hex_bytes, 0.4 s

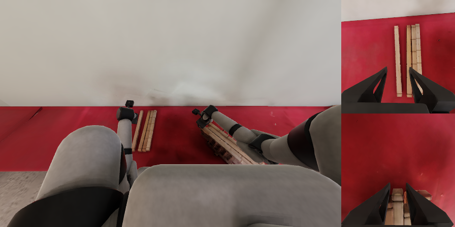R 239 639 498, -5 96 29, 78 -14 61, 37. L -260 533 465, -4 82 58, 100 7 -3, 53. Base. Camera 717, 0 72 70, 100 0 0

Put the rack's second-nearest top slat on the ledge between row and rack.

7CE8057FD8067F580F94A82174374B7A78037C4665800800800
